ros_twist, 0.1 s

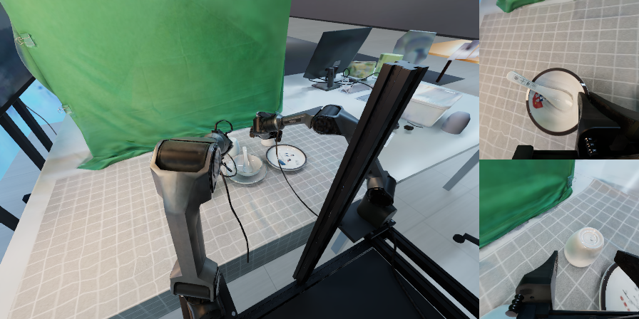R 510 -194 61, 53 -53 -66, -70 -71 1, 98. L 357 197 88, 45 28 -85, 17 -96 -23, 9. Camera -189 281 602, 70 -32 -64, -42 -91 0

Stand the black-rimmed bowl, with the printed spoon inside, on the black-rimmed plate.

right_twist: {linear: {x: -0.143, y: -0.084, z: 0.117}, angular: {x: 0.13, y: 0.48, z: 0.34}}
right_gripper: {position: 0.098}
left_twist: {linear: {x: -0.018, y: -0.191, z: 0.074}, angular: {x: 0.01, y: 0.01, z: -0.81}}
left_gripper: {position: 0.000}
